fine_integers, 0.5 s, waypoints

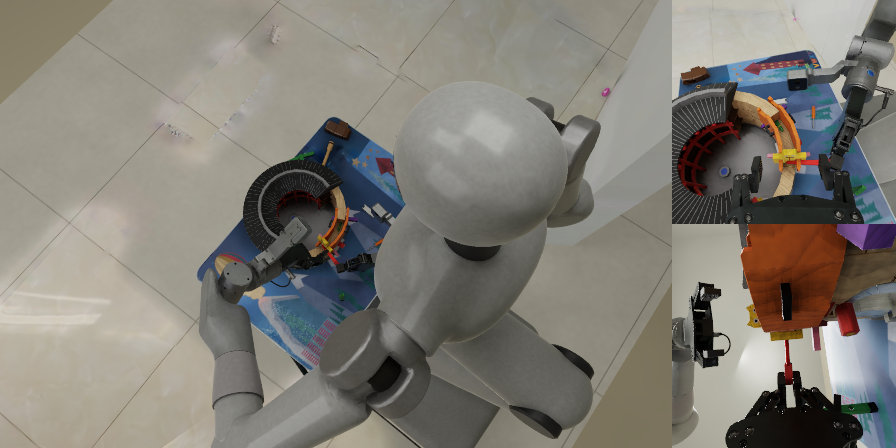R 197 40 105, 61 80 -1, -2 1 -100, 7. L 273 53 190, -15 -78 -61, -98 18 2, 61. Camera 14 285 1431, 19 -23 -95, -78 -63 0
19666,4027,10497,-15123,5302,-4900,736,27294,5306,18955,15038,-17819,7180,6098

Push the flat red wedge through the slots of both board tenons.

20681,3828,10435,-15106,5248,-5071,0,27284,5307,18948,15073,-17931,7168,6042
